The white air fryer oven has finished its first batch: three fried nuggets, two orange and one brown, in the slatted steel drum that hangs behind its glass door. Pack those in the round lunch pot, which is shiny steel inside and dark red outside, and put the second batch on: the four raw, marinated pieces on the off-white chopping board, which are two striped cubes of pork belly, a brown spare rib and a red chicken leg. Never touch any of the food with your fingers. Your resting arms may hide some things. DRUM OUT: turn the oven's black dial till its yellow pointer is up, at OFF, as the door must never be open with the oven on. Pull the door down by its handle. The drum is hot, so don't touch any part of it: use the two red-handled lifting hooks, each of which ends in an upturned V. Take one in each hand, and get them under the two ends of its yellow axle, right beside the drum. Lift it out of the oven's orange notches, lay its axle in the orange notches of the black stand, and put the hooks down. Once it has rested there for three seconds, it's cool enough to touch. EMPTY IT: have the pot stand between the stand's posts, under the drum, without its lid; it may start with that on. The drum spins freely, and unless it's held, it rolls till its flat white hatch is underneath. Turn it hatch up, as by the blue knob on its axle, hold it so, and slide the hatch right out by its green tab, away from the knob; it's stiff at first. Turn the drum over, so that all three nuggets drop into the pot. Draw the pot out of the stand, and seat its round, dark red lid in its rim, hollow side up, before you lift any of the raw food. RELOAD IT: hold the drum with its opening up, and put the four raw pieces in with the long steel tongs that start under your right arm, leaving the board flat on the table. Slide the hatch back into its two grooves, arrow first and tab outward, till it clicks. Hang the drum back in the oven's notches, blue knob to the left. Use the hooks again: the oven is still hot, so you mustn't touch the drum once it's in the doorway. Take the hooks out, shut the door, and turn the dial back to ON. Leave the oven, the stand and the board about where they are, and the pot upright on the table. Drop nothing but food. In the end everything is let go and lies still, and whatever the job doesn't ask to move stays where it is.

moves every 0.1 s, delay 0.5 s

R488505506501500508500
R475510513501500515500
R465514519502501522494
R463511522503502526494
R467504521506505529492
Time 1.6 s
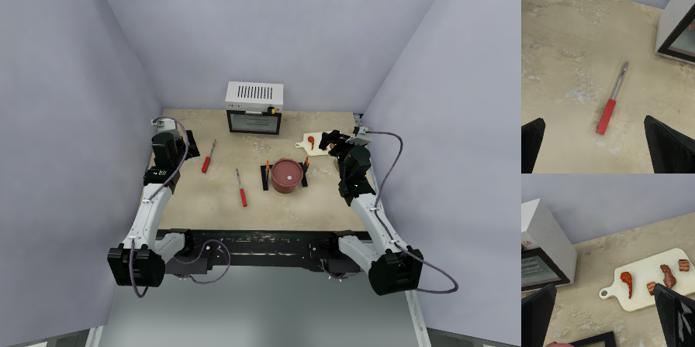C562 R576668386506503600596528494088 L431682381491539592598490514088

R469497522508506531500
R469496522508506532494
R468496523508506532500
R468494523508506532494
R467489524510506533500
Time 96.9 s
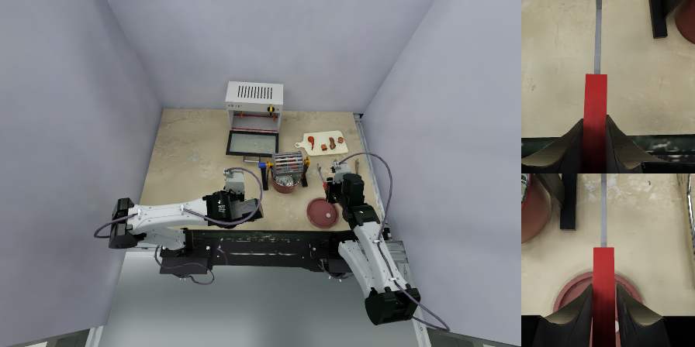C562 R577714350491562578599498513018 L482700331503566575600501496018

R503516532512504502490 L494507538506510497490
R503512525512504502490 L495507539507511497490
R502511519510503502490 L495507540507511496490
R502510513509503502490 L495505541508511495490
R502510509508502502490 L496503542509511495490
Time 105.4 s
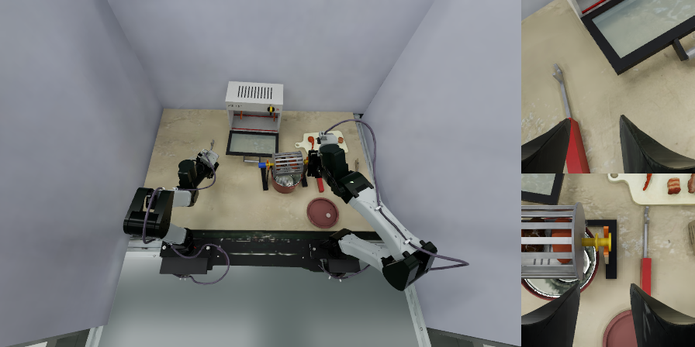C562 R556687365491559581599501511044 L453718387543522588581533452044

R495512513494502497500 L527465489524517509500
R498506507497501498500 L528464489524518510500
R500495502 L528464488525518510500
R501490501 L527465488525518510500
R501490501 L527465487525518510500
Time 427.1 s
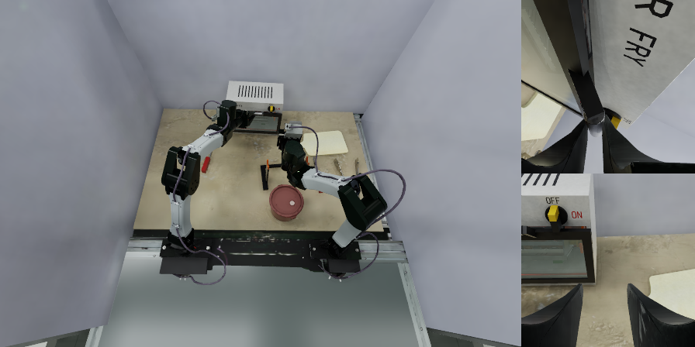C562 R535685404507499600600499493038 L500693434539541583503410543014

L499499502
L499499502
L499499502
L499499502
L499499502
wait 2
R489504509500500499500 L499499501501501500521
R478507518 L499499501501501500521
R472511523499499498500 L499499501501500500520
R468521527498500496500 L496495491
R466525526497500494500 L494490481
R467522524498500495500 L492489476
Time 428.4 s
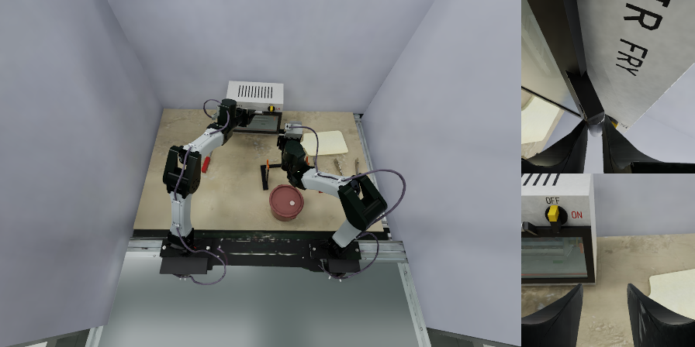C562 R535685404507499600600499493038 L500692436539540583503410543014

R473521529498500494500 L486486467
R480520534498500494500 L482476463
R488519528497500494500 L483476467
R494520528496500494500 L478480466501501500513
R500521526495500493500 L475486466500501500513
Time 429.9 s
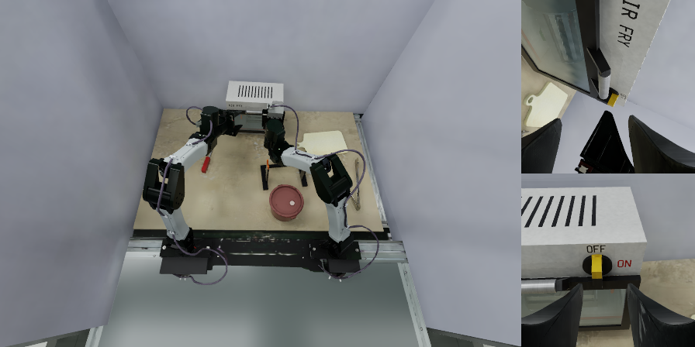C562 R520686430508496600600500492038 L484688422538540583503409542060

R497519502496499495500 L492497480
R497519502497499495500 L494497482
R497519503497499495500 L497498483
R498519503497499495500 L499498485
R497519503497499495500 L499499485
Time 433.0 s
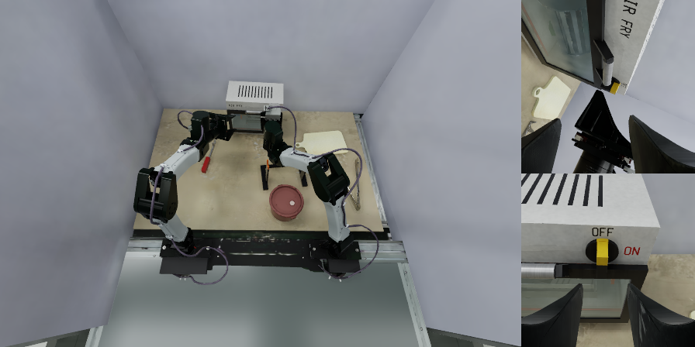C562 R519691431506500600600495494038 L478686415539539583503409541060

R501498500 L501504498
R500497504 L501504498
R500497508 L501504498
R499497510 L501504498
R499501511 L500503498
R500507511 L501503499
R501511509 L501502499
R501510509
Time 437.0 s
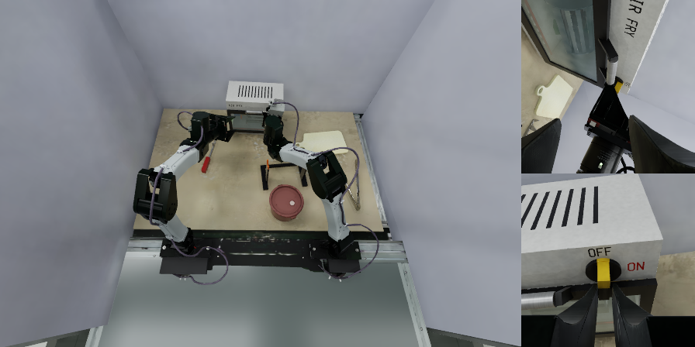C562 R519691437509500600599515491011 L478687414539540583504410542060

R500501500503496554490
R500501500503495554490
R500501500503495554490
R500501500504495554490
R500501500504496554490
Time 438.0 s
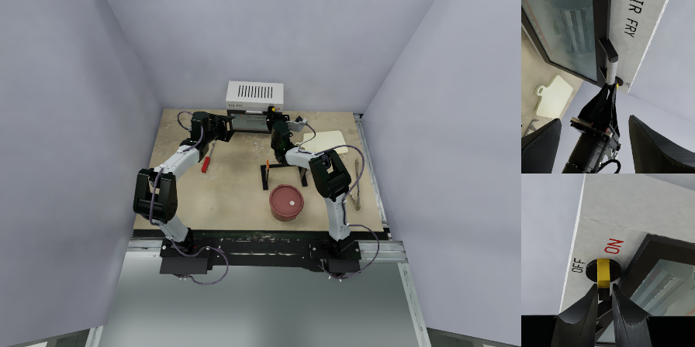C562 R519692437509501600523597497011 L478687414539540583504410542060

R500500500502497507490
R500500500502497507516
R499500500502497507516
R500500500502497506515
R500500499501499504500
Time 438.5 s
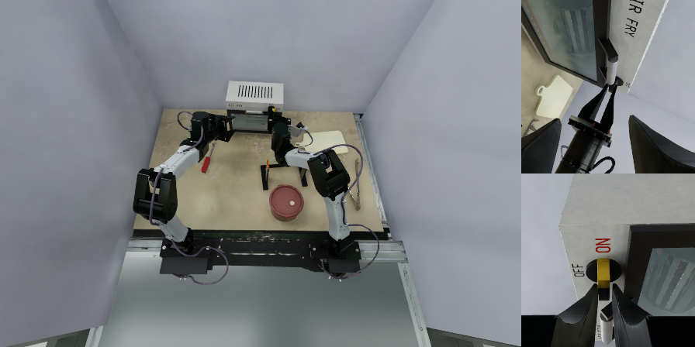C562 R519692437509502600500600498010 L478687414539540583504410542060

R499499498
R500500498
R500500498
R498500483
R497501468
R498496455501500500508
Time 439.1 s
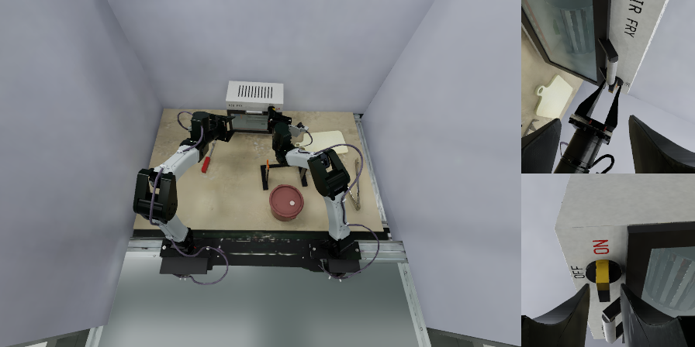C562 R518692437506501600495600499025 L478687414539540583504410542060

R498486449501501501508
R498480455502501501506
R501463452504502502517
R505454447504503502517
R507462457504503502512
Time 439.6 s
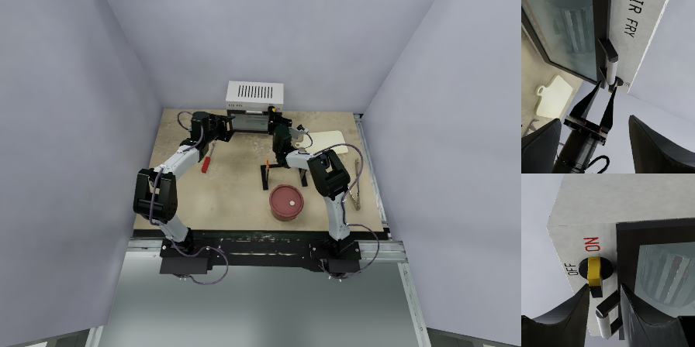C562 R519694434506502600494600498027 L478687414539540583504410542060

R506473472503503501500
R508493489500504499500
R507508494498503497500
R508508495498503497500
R507508495498502497500
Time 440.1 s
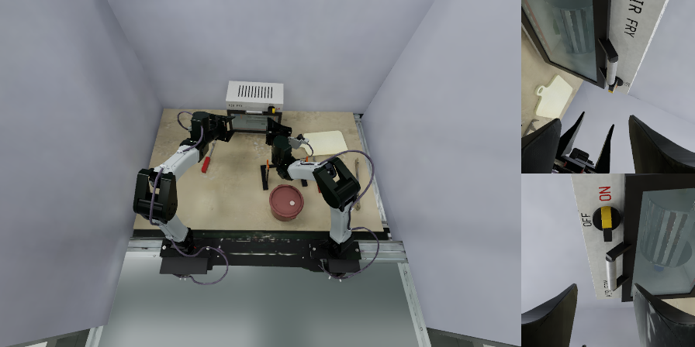C562 R516688417504502600494600498049 L478687414539540583504410542060

R507508495498502497500
R507508494498502497500
R506508494498502497500
R506508494498502497500
R506507495498502497500
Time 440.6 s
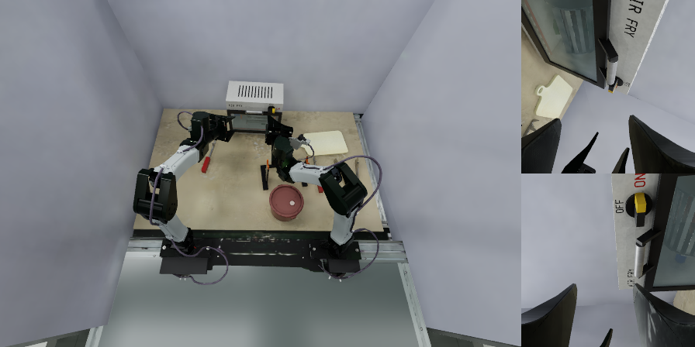C562 R515681414504499600492600502049 L478687414539540583503410542060

R507507495498502497500
R507507495498502497500
R506507495498502497500
R506507495498502497500
R506507495498502497500
R506507495498502497500
R506507495498502497500
R506506495498502498500
R505501496
R503496497
R501493498
R501493498
R501493498
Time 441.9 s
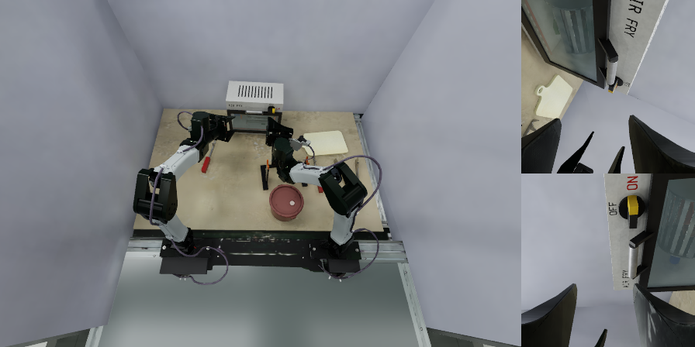C562 R516683413505500600493600500049 L478687414539540583503410542060

R501493498
R501493498
R501493498
R501494498
R500496498
hold
R499502499
R499502499
R499502499
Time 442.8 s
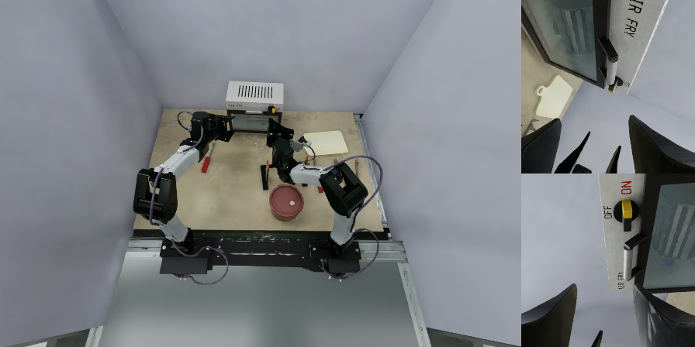C562 R517684413506501600494600499049 L478687414539540583503410542060

R499502499
R499502499
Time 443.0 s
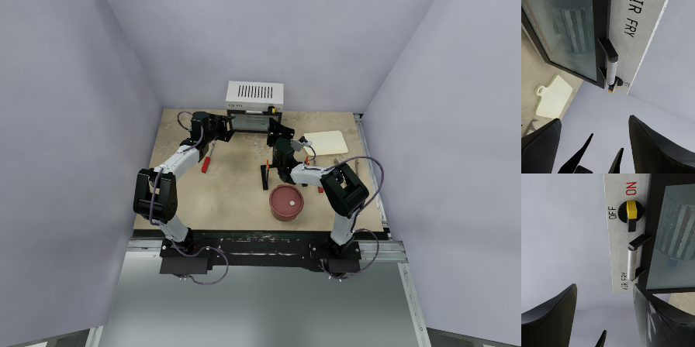C562 R518683412507500600493600500049 L478687414539540583503410542060

done
